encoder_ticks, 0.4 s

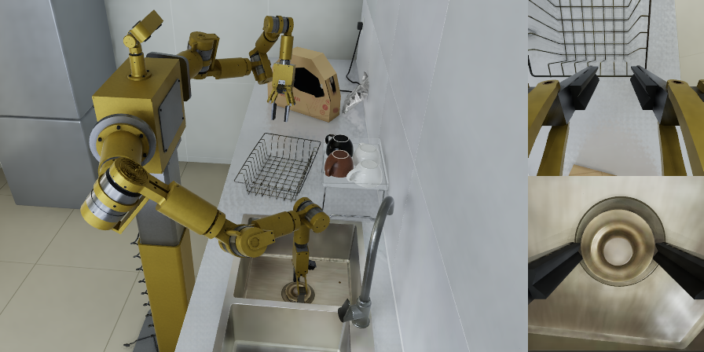R joints -40 83 49 -44 34 85 26, 465 -177 -167, 0 0 -100, 18 -98 0, 88. L joints 15 33 -53 -104 -101 123 37, 344 472 167, -6 -21 -98, -98 21 1, 43. Camera 465 -1313 1093, -9 82 -56, 99 10 0
1590,2989,2602,1552,2429,3013,2346,88,2224,2419,1440,861,894,3442,2468,43

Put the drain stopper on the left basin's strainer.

1591,2986,2602,1542,2431,3022,2350,91,2224,2419,1440,861,894,3442,2468,44
